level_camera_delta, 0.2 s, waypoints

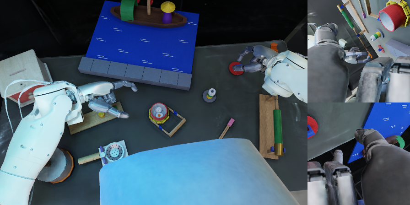R 307 684 415, -49 86 17, -58 -18 -80, 35, tips -44 -74 199, -40 -116 198, -20 -77 98, -1 -80 91, 17 -86 81. L -86 657 246, 76 56 -34, 19 30 93, 93, tips -63 48 198, -64 156 197, -20 75 101, 1 78 94, 18 84 83. Camera 791, 0 93 36, 100 0 0

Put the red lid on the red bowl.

R500503502500503500501t500500500i500501500m500500500 L500500500500500500502t500500500i500499500
